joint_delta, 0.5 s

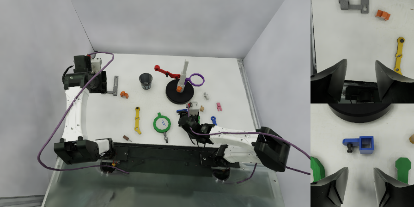R joints 62 71 26 -4 42 40, 217 -116 61, 83 10 -55, 9 -100 -3, 46. L joints 9 70 79 -65 2 4, 268 347 248, 56 5 -83, 10 -100 0, 50. Camera -159 42 930, 47 3 -88, 6 -100 0

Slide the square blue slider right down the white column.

R504488456579538448501 L501495500500501500501
